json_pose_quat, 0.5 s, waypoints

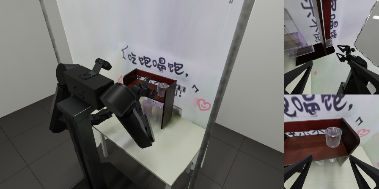R 442 -64 370, 90 -3 -43, -4 -100 -2, 98. L 298 102 255, 86 -38 35, -37 0 93, 100. Camera -409 -674 1050, 64 52 -56, 63 -77 0
{"right": {"position": [0.442, -0.064, 0.370], "rotation": [0.003, 0.844, -0.019, 0.536], "gripper": 0.098}, "left": {"position": [0.298, 0.102, 0.255], "rotation": [0.652, 0.501, 0.275, 0.498], "gripper": 0.100}}

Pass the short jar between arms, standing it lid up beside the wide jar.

{"right": {"position": [0.503, -0.067, 0.386], "rotation": [0.041, 0.856, -0.071, 0.510], "gripper": 0.094}}
